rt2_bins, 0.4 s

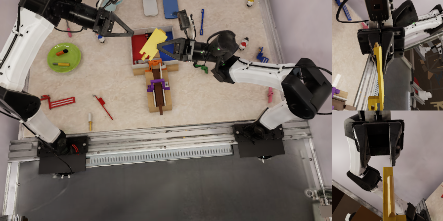R 235 -23 314, 8 97 23, 56 15 -82, 4. L 257 68 363, -25 -90 -37, -58 -17 80, 40. Camera -143 -11 912, 28 -2 -96, -8 -100 0

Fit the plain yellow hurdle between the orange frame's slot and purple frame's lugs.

0 128 128 128 128 129 128 255 128 128 128 128 128 128 147
